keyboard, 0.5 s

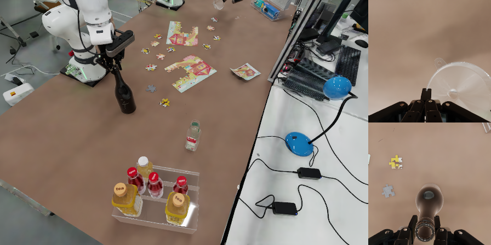R -253 578 658, 2 100 4, -53 5 -85, 30. L 400 795 1844, -35 79 51, -80 4 -60, 2. Camera 873, 5 82 56, 100 -6 0

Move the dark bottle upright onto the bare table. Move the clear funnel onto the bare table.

R> a1 f16 s3 x29 L> a1 f12 s1 x2
